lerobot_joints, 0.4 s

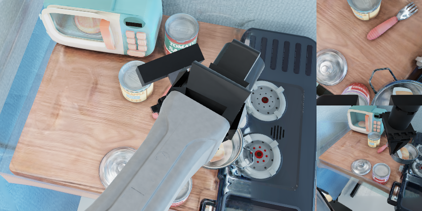R joints -20 91 72 -63 -15 -56, 272 -89 118, 22 21 -95, 60 -80 -3, 6. Camera 88 -78 747, 37 8 -92, 21 -98 0
{"j1.pos": -20.2, "j2.pos": 90.8, "j3.pos": 72.4, "j4.pos": -63.3, "j5.pos": -15.5, "j6.pos": -55.9, "grip.pos": 8}

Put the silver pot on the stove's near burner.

{"j1.pos": -35.2, "j2.pos": 102.0, "j3.pos": 79.3, "j4.pos": -62.3, "j5.pos": -18.7, "j6.pos": -74.3, "grip.pos": 0}
